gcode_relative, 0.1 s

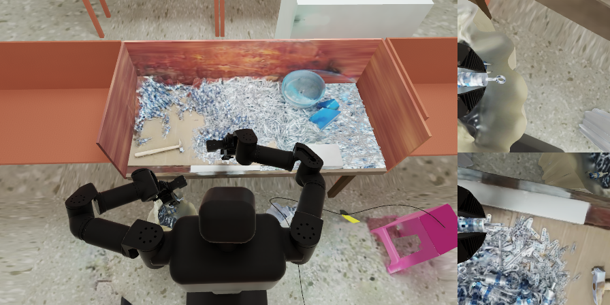R 504 4 75, 17 24 -96, 96 17 21, 18. L 324 258 -82, 10 -22 -97, -91 -41 0, 17. Camera -160 10 1251, 50 -2 -87, -3 -100 1

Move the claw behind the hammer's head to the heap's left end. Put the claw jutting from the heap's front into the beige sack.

T1 G91 G1 X-3.7 Y7.3 Z-0.3 A-0.1 B0.0 C-0.9 S0.0
T2 G91 G1 X-3.6 Y6.4 Z-12.0 A0.4 B-0.2 C-0.9 S0.0
